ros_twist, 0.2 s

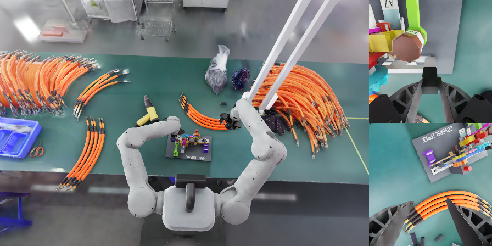R 503 -231 267, 8 20 -98, 47 86 21, 58. L 517 98 99, 26 -2 -97, 7 100 0, 25. Camera -104 26 1395, 48 0 -88, 3 -100 1

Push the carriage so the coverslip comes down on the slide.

right_twist: {linear: {x: 0.000, y: 0.000, z: 0.000}, angular: {x: 0.00, y: 0.00, z: 0.00}}
right_gripper: {position: 0.058}
left_twist: {linear: {x: -0.003, y: -0.029, z: 0.000}, angular: {x: 0.00, y: 0.00, z: 0.00}}
left_gripper: {position: 0.023}
